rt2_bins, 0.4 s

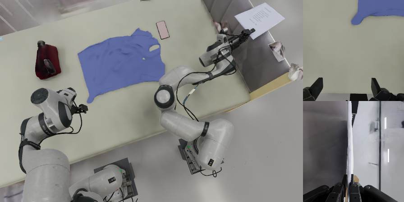R 523 -782 349, 20 -97 16, 2 17 99, 9. L 391 341 254, -1 0 -100, 1 -100 0, 89. Camera 76 3 1226, 25 -9 -96, -32 -95 0

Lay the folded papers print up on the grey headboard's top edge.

0 128 128 128 128 128 129 255 128 128 128 128 128 128 0
